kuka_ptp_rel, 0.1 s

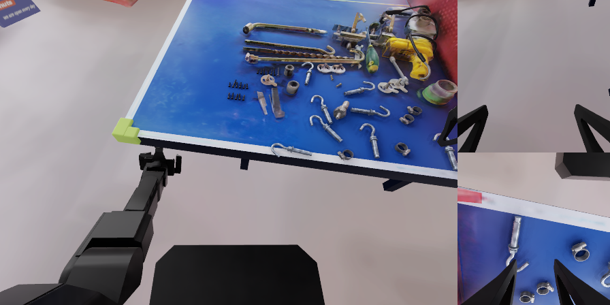R joints -93 78 114 -105 86 23 -69, 450 -442 53, -3 0 -100, -5 100 0, 42. L joints 15 -6 -1 40 -3 2 1, 606 282 -290, 83 11 -55, 1 -98 -18, 99. Torso joints 151. Base. Camera 219 25 407, 50 0 -87, 0 -100 0

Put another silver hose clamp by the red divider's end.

R: PTP_REL {A1 0.66, A2 -0.92, A3 -2.05, A4 -0.99, A5 0.99, A6 0.01, A7 -0.85}
R: GRIP(43.6)
